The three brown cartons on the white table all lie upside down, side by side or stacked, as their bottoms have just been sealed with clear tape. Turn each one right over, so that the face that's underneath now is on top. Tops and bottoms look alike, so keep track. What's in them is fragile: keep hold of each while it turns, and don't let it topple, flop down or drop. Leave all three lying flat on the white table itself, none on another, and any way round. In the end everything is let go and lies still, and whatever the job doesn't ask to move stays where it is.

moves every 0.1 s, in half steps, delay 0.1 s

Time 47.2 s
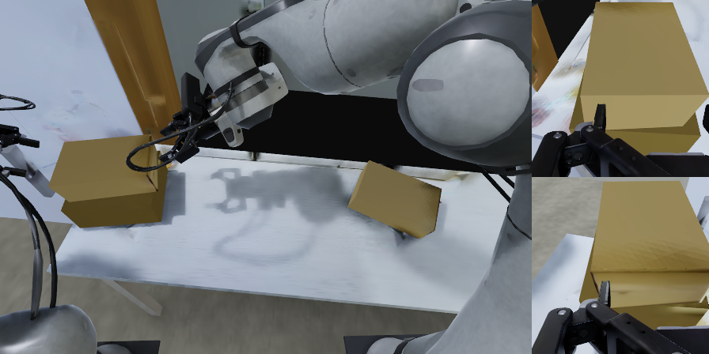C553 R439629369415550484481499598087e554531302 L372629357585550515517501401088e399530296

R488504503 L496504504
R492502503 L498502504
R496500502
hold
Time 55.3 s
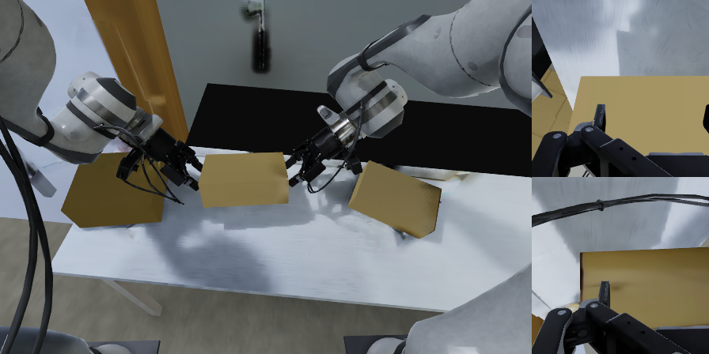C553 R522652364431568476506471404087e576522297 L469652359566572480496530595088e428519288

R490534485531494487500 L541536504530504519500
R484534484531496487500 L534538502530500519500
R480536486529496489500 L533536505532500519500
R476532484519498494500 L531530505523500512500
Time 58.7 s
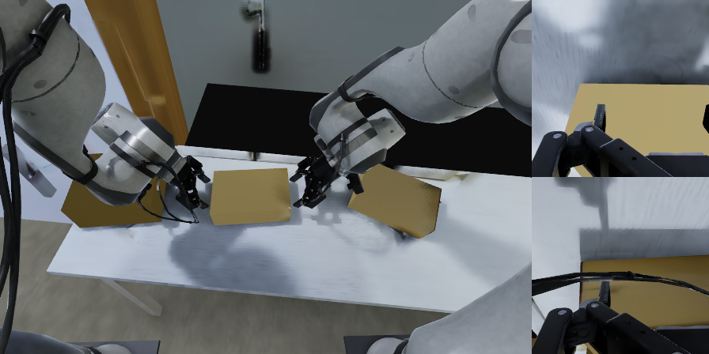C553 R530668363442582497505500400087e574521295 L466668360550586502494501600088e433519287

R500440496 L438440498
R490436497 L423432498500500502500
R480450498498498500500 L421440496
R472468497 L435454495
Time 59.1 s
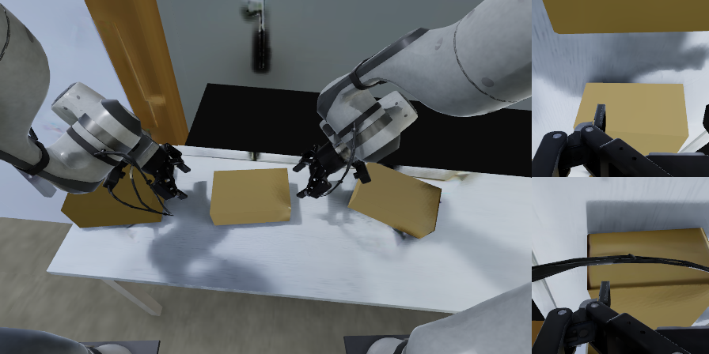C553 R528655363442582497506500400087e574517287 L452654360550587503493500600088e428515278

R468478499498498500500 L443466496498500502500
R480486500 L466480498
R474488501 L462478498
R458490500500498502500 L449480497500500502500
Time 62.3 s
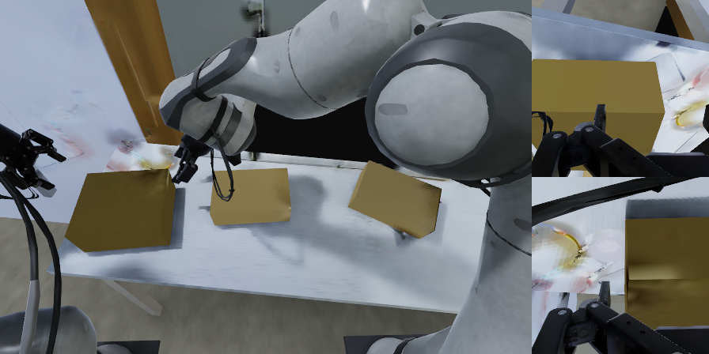C553 R443650367440580493512500401087e547534301 L373649359545589505488500599088e409519284

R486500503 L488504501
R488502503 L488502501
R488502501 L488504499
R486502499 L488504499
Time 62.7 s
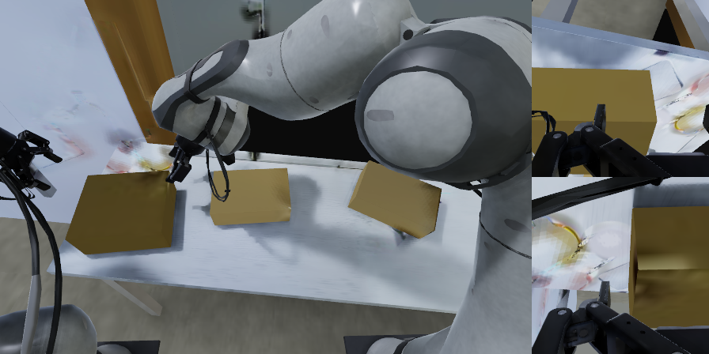C553 R440650367440580493512500401087e546535302 L371649360545589505488500599088e408520285

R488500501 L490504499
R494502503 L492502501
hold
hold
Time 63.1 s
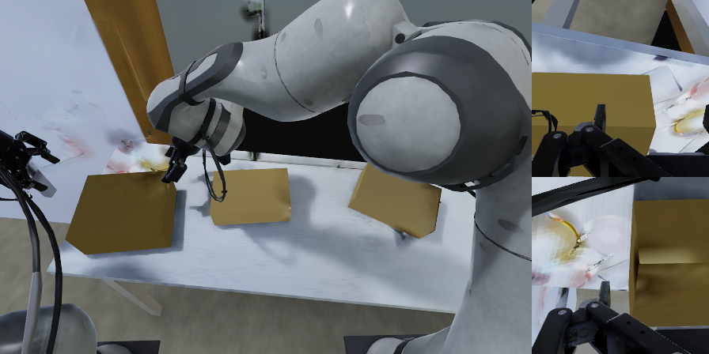C553 R438650367440580493512500401087e545535302 L369650360545589505488500599088e407520285

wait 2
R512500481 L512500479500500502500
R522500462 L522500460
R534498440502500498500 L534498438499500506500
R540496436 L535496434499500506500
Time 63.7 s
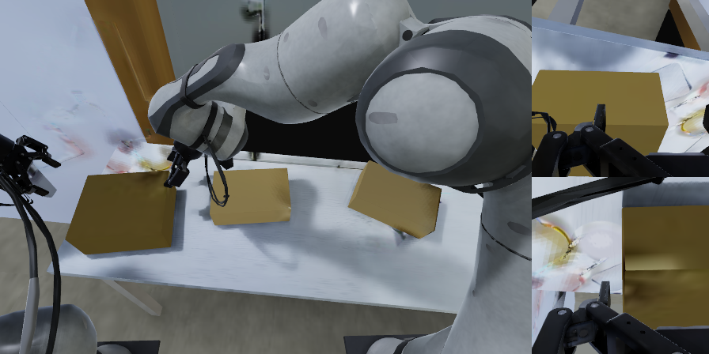C553 R442650361441581493512500401087e546533299 L373650353544590505489500599088e409518281

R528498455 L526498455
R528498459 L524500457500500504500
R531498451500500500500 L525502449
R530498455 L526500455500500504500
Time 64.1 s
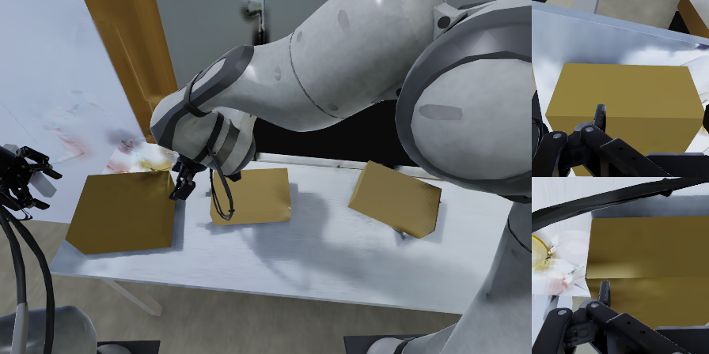C553 R448651351442581493512500401087e549528295 L379650343542591504489501599088e412515274

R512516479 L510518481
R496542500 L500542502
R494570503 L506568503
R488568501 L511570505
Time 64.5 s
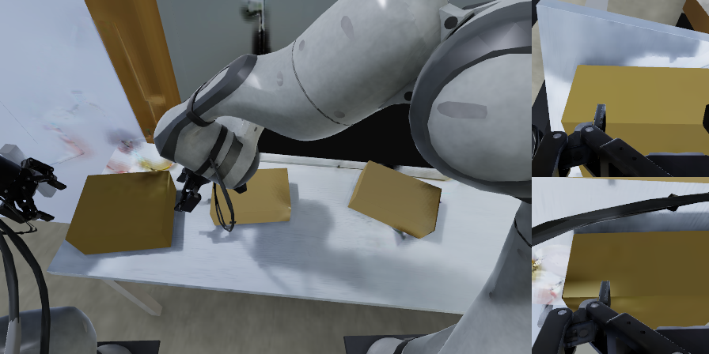C553 R449658348442582493512500401087e549529296 L381657340541591504489501599088e412515274

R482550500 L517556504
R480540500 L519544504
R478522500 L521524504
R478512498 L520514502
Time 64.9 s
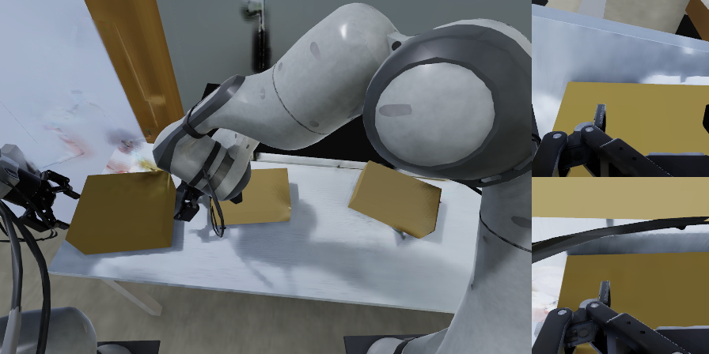C553 R445667348442581493512500401087e545536302 L384667341541591504489500599088e411518281

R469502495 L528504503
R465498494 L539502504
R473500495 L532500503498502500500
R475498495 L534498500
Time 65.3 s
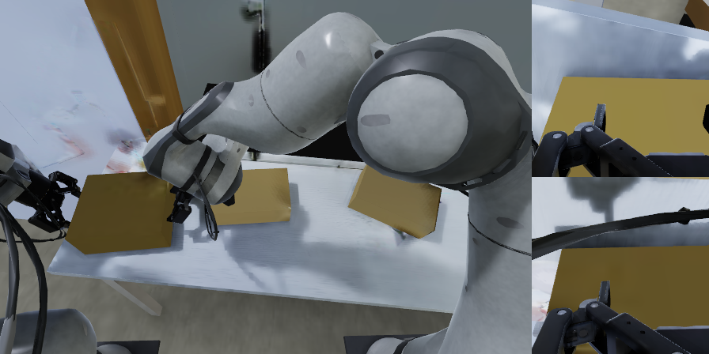C553 R441667348443582494511501401087e543537303 L387667342540592505489500599088e412517281

R475482495498498504500 L532484501497502494500
R477468494 L530470501499500494500
R478440496 L530444499499500494500
R479422492498496504500 L532430495
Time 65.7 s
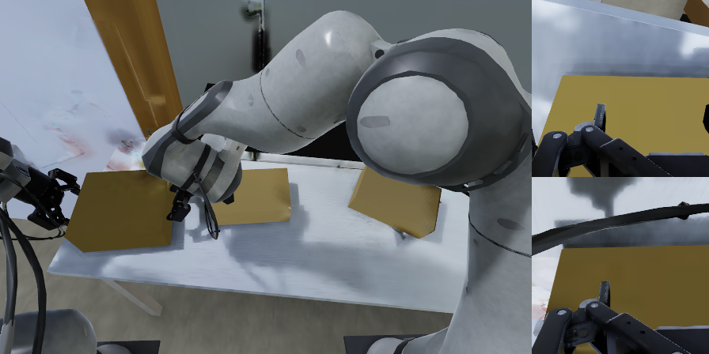C553 R441663349442581494512501401087e544535301 L387663343540592505488499599088e413515276

R479410496498488502500 L535418484498492496500
R480408502498480502500 L536414478498482496500
R478440500498486502500 L534446482498488496500
R479476490 L529480493
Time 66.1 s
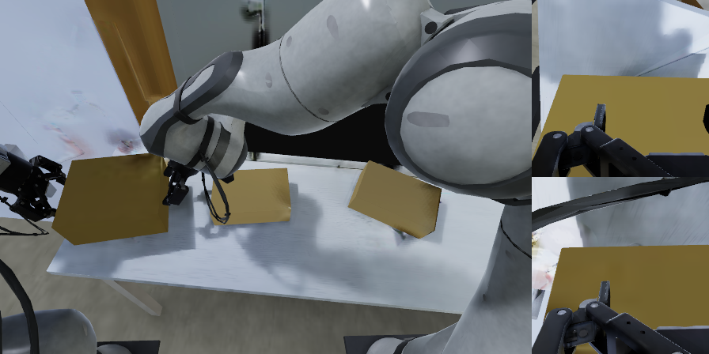C553 R441647351443581489521501402087e547529296 L388647339539592510479499598088e416511263

R478502486 L526508501497504494500
R477494490 L526504503
R475484493 L526494503
R477486490 L526496501
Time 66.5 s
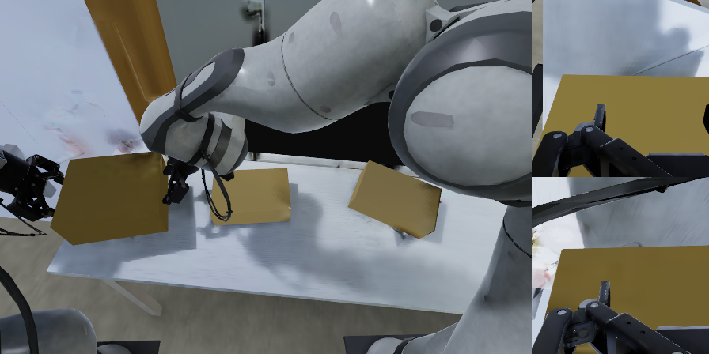C553 R441649350443582489520501402087e548529295 L388648340540591508480500598088e416511262

R477486490 L526496501
R477486490 L526496501
R477486490 L528496501
R477486490 L528496501
R477486490 L528496501
R477486490 L528496501
R477486490 L528496501
R479478490489498507500 L530486501491500489500
R479468492481498510500 L534478502486498481500
R482454498469498513500 L537466506477498472500
R480450498465498516500 L537464508475496468500
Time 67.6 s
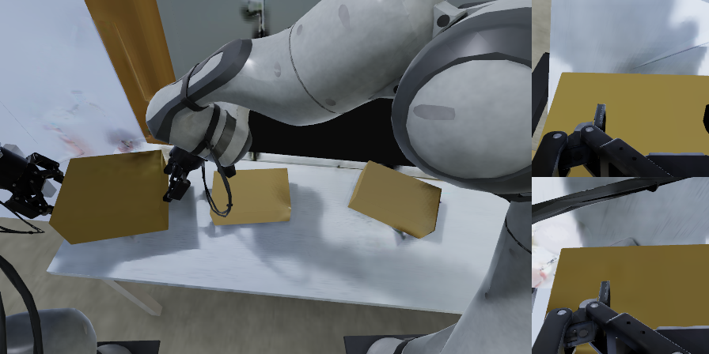C553 R442646351441578480521491403087e550530297 L390645340548588502478510597088e415512265

R482454498461498516500 L539462506470496465500
R480456500463500516500 L537462508472494467500
R480460498463502514500 L537464508474492466500
R480458498465504514500 L535466506474490466500
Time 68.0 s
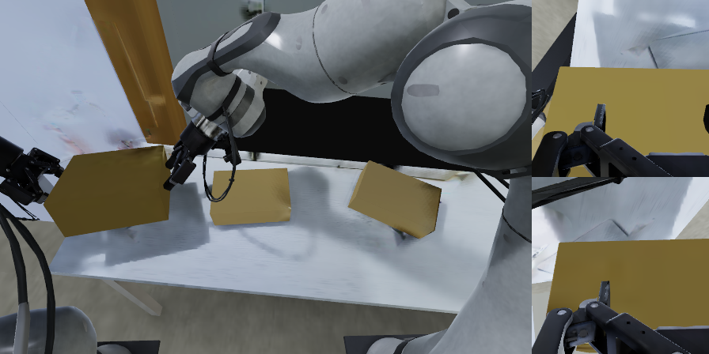C553 R444639352435565461523467408087e553532303 L393638340566575489478533592088e411515275

R480460498463506514500 L535466506474488466500
R480462498463508514500 L535468508475488468500
R480466498465508512500 L535468510475488468500
R478466498465508512500 L535468510475486468500
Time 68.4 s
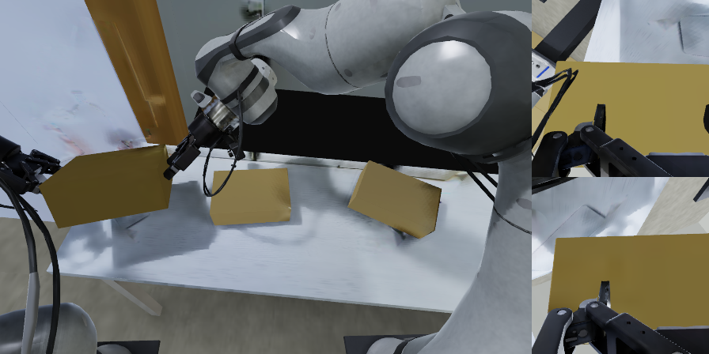C553 R445634353429549449521446418087e556537309 L396633340580557484478554581088e406520284

R476466498465510510500 L533472509475486468500
R476468498465510510500 L533472509473484471500
R478472496465512508500 L531472511473484471500
R476472498467512507500 L531472511475482470500
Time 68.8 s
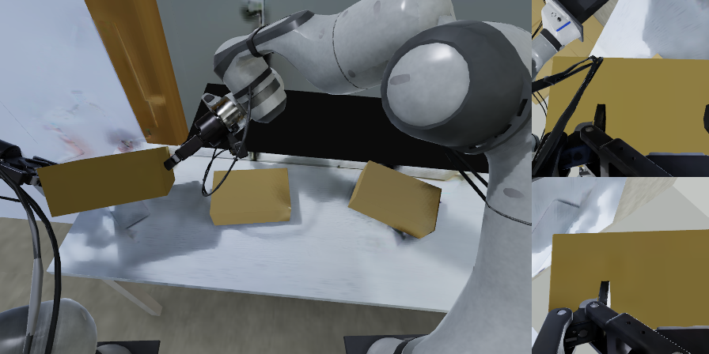C553 R445629354424532444519428433087e559541314 L398629341591538485481572567088e401526290

R476472496467514507500 L529476509475480472500
R476474496466514505500 L529478507473480475500
R475476495466516503500 L529478509473482475500
R475480495468514503500 L529482509473480475500
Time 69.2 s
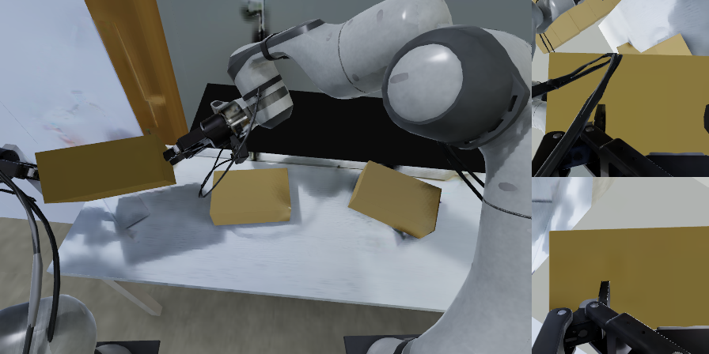C553 R446626355418517446514414451087e562543316 L399626341598521494485586549088e397529293

R475482493468516501500 L527484509473480477500
R473484491468516501500 L527482507474478479500
R475484489468518499500 L527484509474480481500
R473486489468518497500 L527486507472478481500
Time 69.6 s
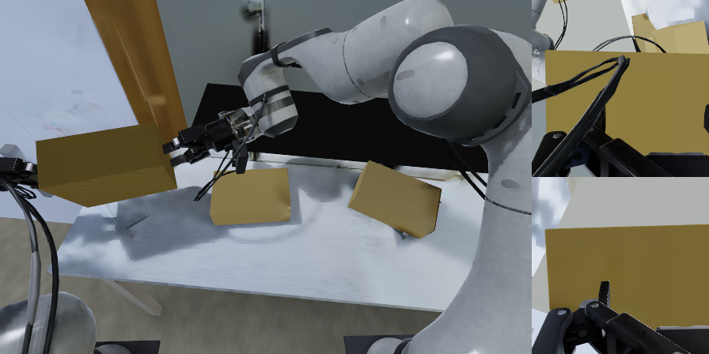C553 R445624356412506453509405471087e564543317 L400624342599507508491595529088e394531293

R472488487469518495500 L525488507472478483500
R472488485471516495500 L525488507472478483500
R472490485471518493500 L525490505472480485500
R472492485471518493500 L525494505471480487500
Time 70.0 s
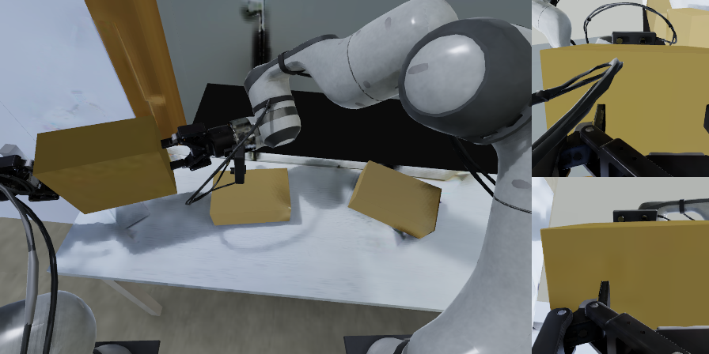C553 R444623357406501465502400493087e565541315 L400623342597500524498600507088e393529291

R472494483469516491500 L522496504469482487500
R474496481467512489500 L522496502467486487500
R474498483467512487500 L520500502467490487500
R474500481467512487500 L518502502465488490500
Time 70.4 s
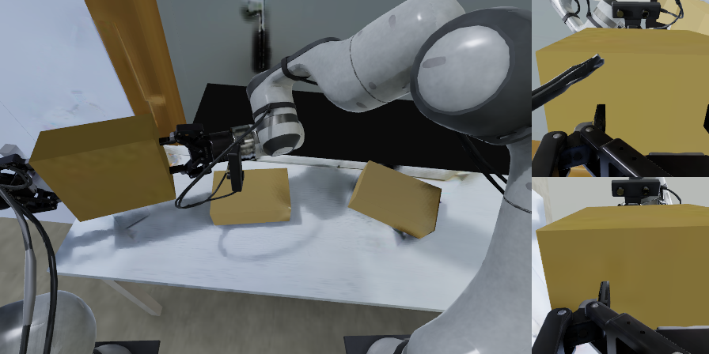C553 R443624357403502475494402517087e565537313 L399624342593501537506598483088e395526287

R474502479469514487500 L516504500465488492500
R472502481469514487500 L518506498465488492500
R472504479468514485500 L516510500465490492500
R472506479470512483500 L516512500465490494500
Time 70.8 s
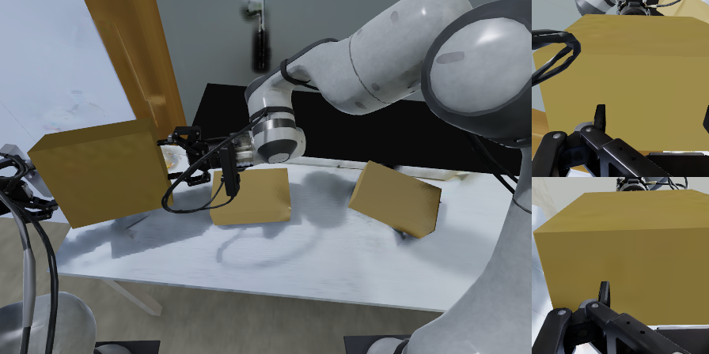C553 R442627356401508485487410542087e564534309 L396627341589508546514590459088e397523283

R474508479470512483500 L516514498465490496500
R472510479470512483500 L516514496463490496500
R471514477470512481500 L516518496464490498500
R472514479470512481500 L516520498464492498500
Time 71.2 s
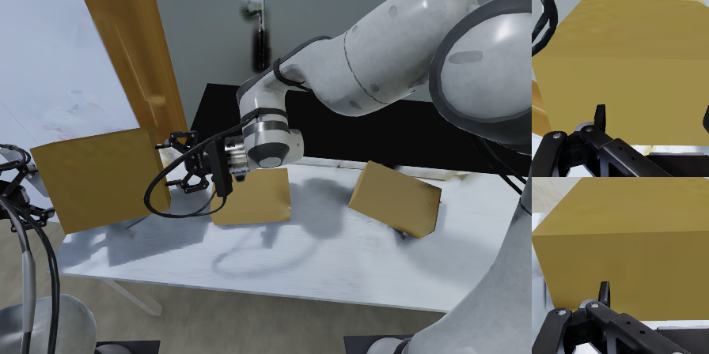C553 R440632355402520493480424562087e562531306 L394631340584520551520576438088e400520279

R474514479470510479500 L518520496464492498500
R473518477472510479500 L517524494464494500500
R474522479472508479500 L516528494464494502500
R474522479472508479500 L516528494464496500500
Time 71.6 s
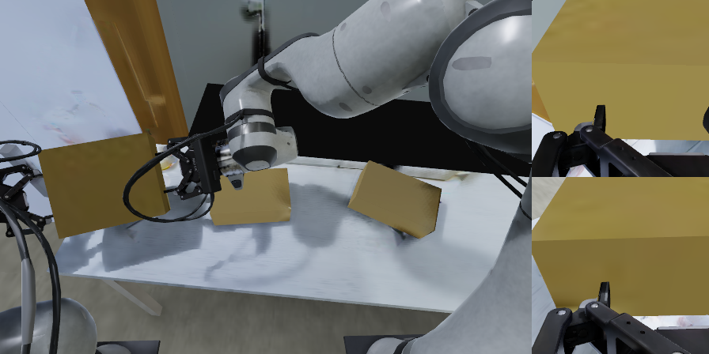C553 R439638353407535496476444579087e559530303 L392638339579535550524557421088e403517276

R474526481471506477500 L518532496462496500500
R474532483471506477500 L516536496462496502500
R474534485473504477500 L516536496462496504500
R476536484473504475500 L520536496462498504500
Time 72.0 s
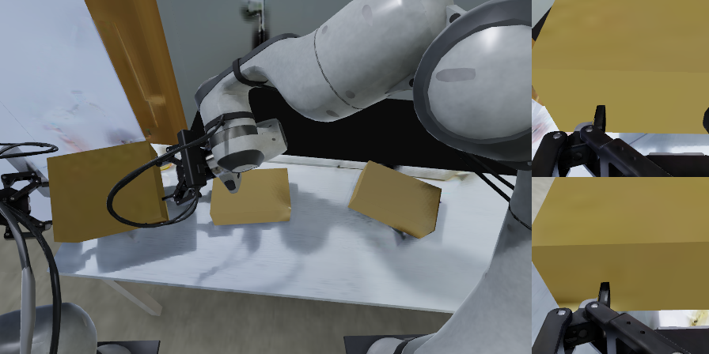C553 R438646352414551493473466590087e554532303 L390646337575551542527534410088e405517276

R476538484473504473500 L518542498462500506500
R476540484473502473500 L518546498462500506500
R476542486473500477500 L520548500464500504500
R479540488476500478500 L522546502466502503500
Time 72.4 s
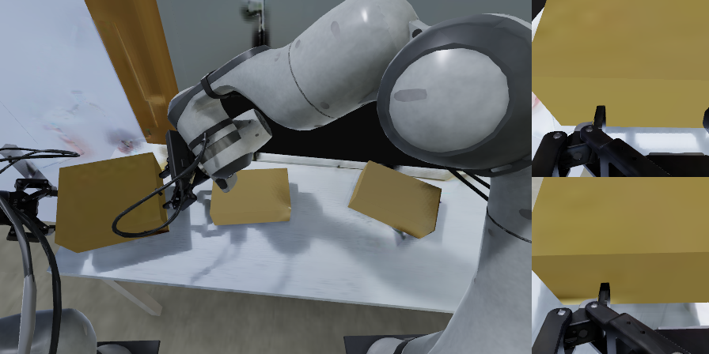C553 R438657350427566485471489595087e548536304 L389656336570566528529511405088e407518280

R479530490482500486500 L522536504478502500500
R479522490489498491500 L522530502486502499500
R477506488494498499500 L524514500494500497500
R479506492 L525512505
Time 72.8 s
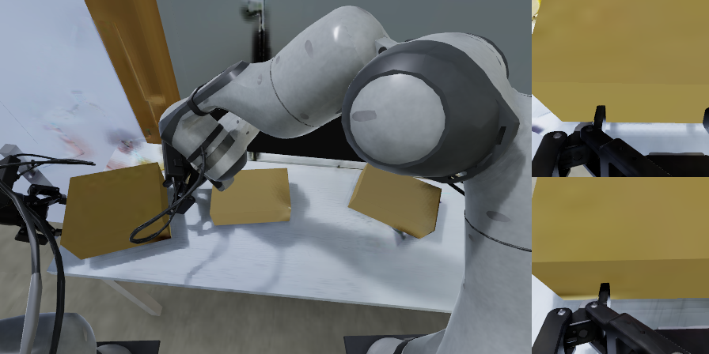C553 R438664350433572480471500596087e544540306 L388664336567571520529500404088e407521286

R481504492 L523512506501502494500
R481504490 L522512504501502494500
R479502492 L521508504
R481500492 L521504504
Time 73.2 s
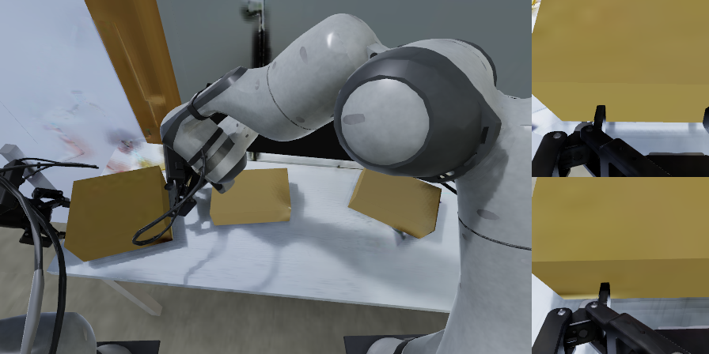C553 R438667351433572480471500596087e543542307 L388666336568571520529500404088e406523289

R481502492 L521508504
R483504492 L521510504
R483502494 L517510504
R483502494 L516508502
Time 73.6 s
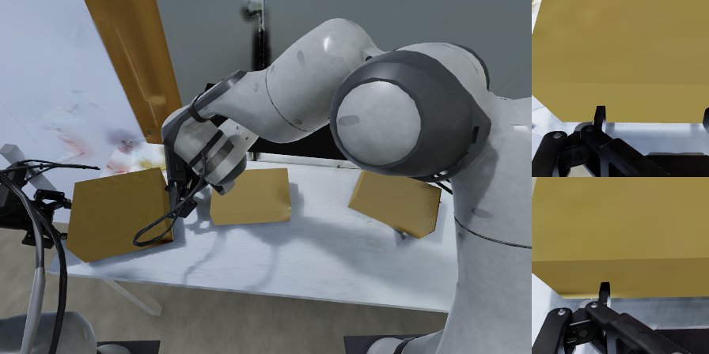C553 R438669350433572480471500596087e543543308 L388669336568570520528500404088e406524291

R485500493 L516504502
R485500493 L516502502
R485498493 L518502502
R485498493 L518502502
R485498493 L516502502
R485498493 L516502502
R485498493 L516502502
R485498493 L516502502
R485498493 L518502502
R485498493 L518502502
R485498493 L516502502
R485498493 L516502502
R485498493 L516502502
R494498497 L508500499498500500500
R502496500500500500500 L498498498
R517488504 L485490493
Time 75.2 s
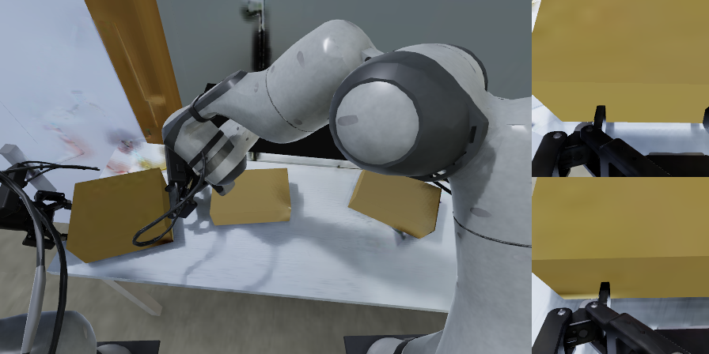C553 R438669351433571479471500596087e544542308 L388669336568570520529500404088e405524291

R531480507 L473482489
R548466501 L473460489
R555458492 L485444491
R575446484498502502500 L504426496
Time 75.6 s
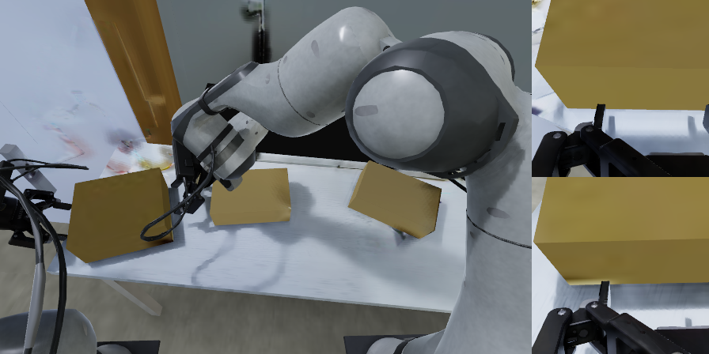C553 R446664352433572480471500596087e549536305 L383662335568570520529500404088e405522286

R591438483 L514422495500504500500
R591450485500506504500 L526440497500508500500
R575464488500510504500 L530460501498510498500
R561478488500510504500 L532474501496510498500
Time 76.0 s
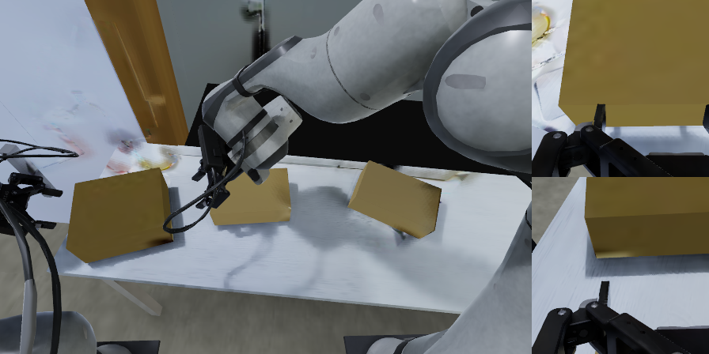C553 R463654350431570483476500597087e557526296 L387649335570569518524500403088e409516275

R543484492500506502500 L520480502498506500500
R548480493500506504500 L526478501500506500500
R557482492500508504500 L540482502500508498500
R573480490500510504500 L551480507498510498500
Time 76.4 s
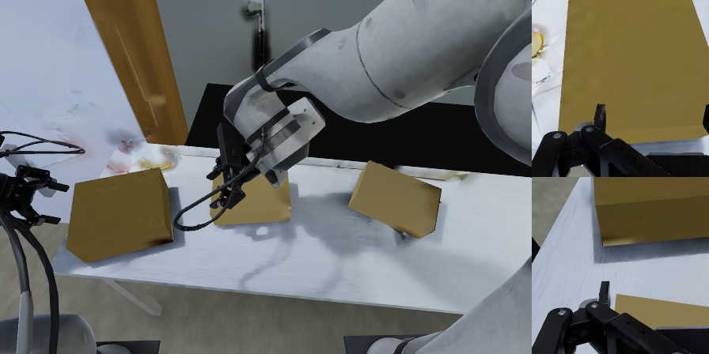C553 R474651349429569487481500598087e562521290 L393645336572568514519500402088e411514272

R550482493500506504500 L531486505498506500500
R545488491502506504500 L532490503498506500500
R555490492500508504500 L545492503500508500500
R578484494500510504500 L561488510500510498500
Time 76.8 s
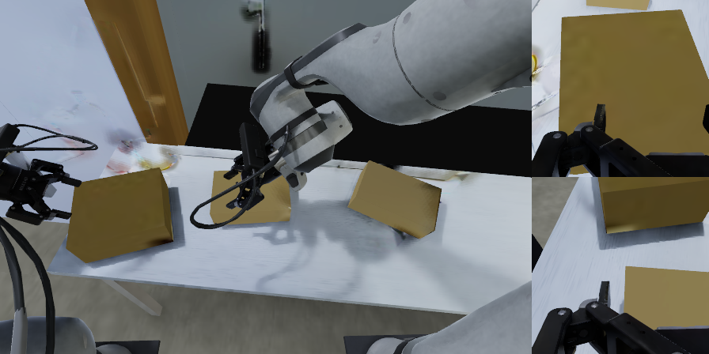C553 R485648348427568491487499599087e566517284 L401642338573568509513499401088e413513269

R552486495 L539492506500506500500
R546492493502504502500 L537496506500506500500
R556494494500506502500 L551496509500508500500
R578488494500510504500 L570494513498508498500
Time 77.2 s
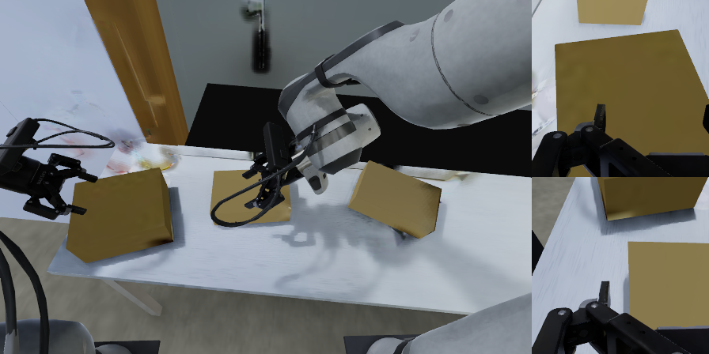C553 R497646347426567495492499600087e569514278 L411641339574567505507499400088e415512268

R552488495500506504500 L543496512
R546494493502504502500 L541498508500504500500
R556496494502506502500 L555500510500508500500
R580494494500510504500 L576500514500510500500
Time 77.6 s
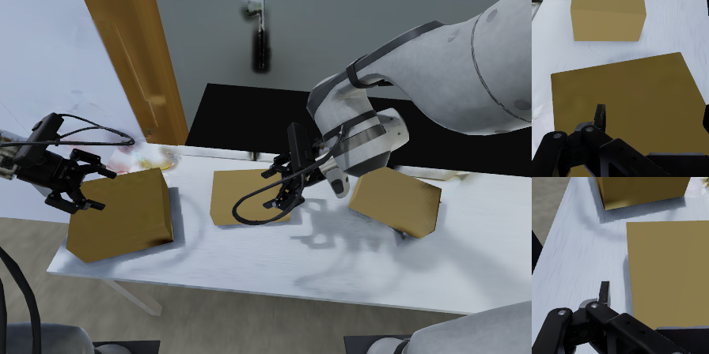C553 R509644347425566499497498600087e572512272 L422640342575566501503498400088e417512267

R554492492500506504500 L547502511
R546494493500504502500 L543502508500504500500
R554496494500506502500 L555500510500506498500
R578496494500508504500 L576502516500508498500
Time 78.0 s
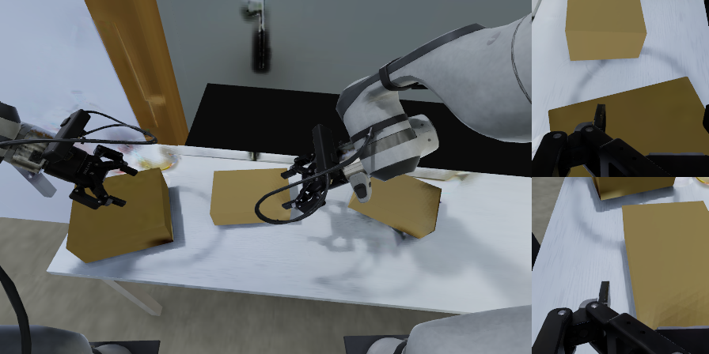C553 R521643346424564503502498600087e575511268 L433640344575566497498498400088e419512268

R552494493 L548506513
R544496494500504502500 L541506510500504500500
R552496495500506500500 L556504512500506500500
R574496494502508502500 L576506518500510500500
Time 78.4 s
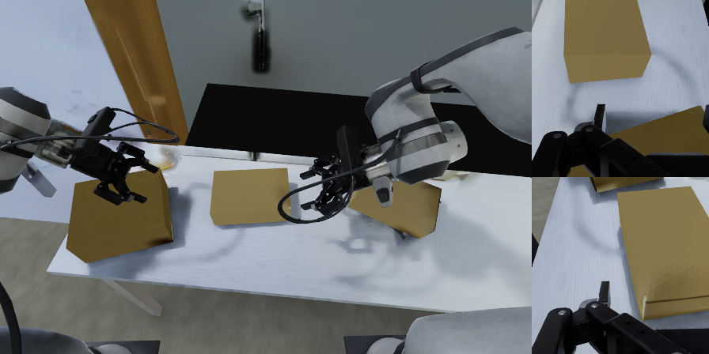C553 R532643346423563506507498600087e577510266 L445640347576565494493499400088e421512270

R548496493 L550508513
R542498494500504502500 L541506512500504498500
R552500495500506502500 L552504513500504498500
R572498495500508504500 L576508516500508498500
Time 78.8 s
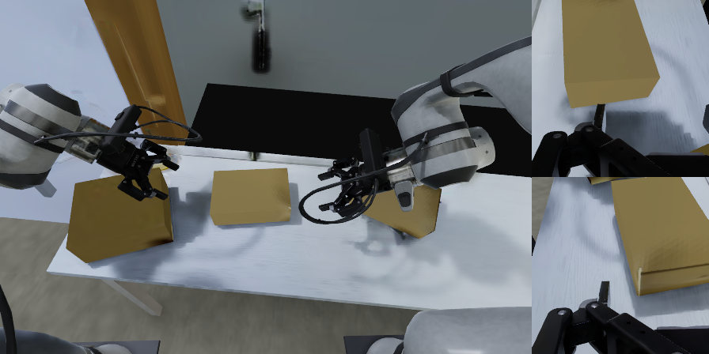C553 R543642346422562510511498599087e579510264 L456641350576564491489499401088e424513273

R548496493 L552508513
R540498496500504502500 L543506512500504500500
R548500497500506502500 L550504513500506500500
R568500495500508502500 L574508516498508500500
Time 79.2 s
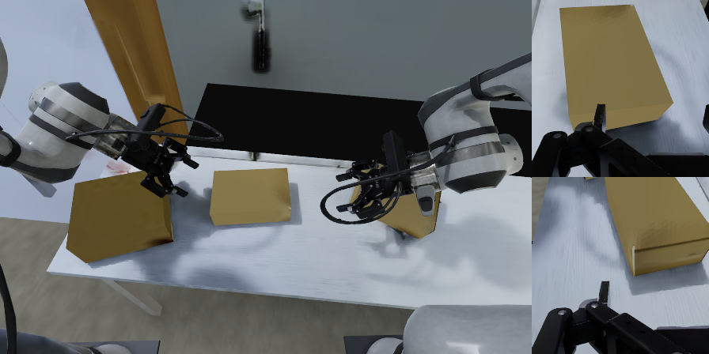C553 R554642345422561514516498599087e582510263 L468642352576564487484499401088e427514277

R546500493 L550510515
R538500498502504502500 L544506514500504500500
R546500499500506502500 L552504513502506498500
R566500497500508504500 L576508516500508498500
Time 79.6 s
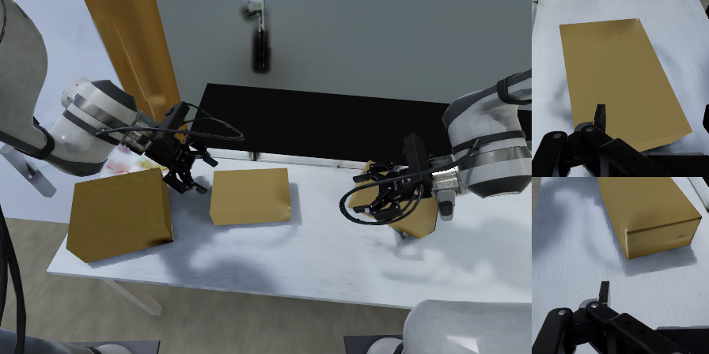C553 R565642345422560518520498598087e584510264 L480643355576563484480499402088e431516281

R544500495 L550510513
R538502498502502502500 L542506514500504500500
R546502497500504502500 L552504513500506500500
R564500497500508504500 L576510516500508500500
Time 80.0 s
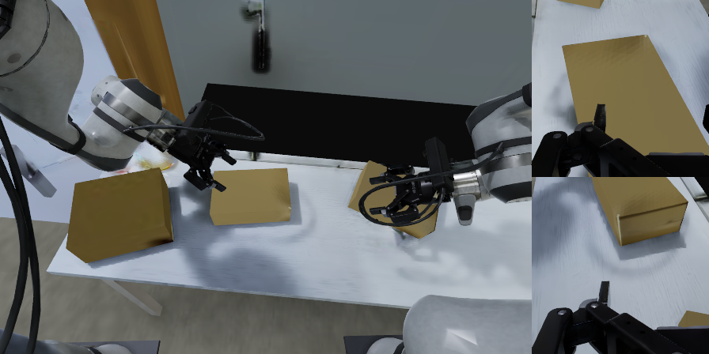C553 R575642344422559520524498597087e587511266 L491644358576562480476499403088e435518286

R542500498 L552510513
R536504500502502502500 L542506514500502500500
R542504500502504500500 L550502513500506498500
R562504498502508502500 L576508516500508498500
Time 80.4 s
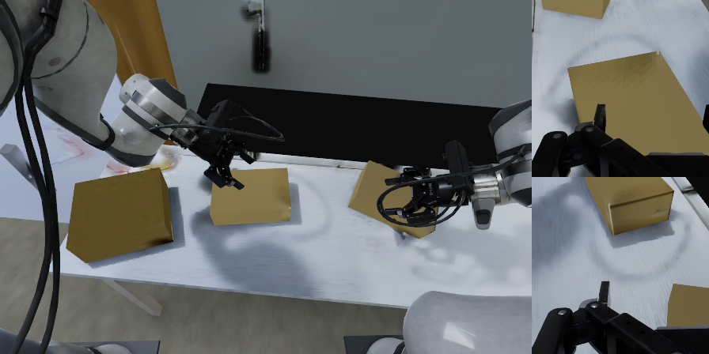C553 R585643344422558524528498596087e590511268 L502645361575562478472499404088e439521290

R540500496 L554510513
R534502499500502504500 L544508514500502500500
R542504500500504502500 L552502513500506500500
R558506498500508504500 L574508516498508500500
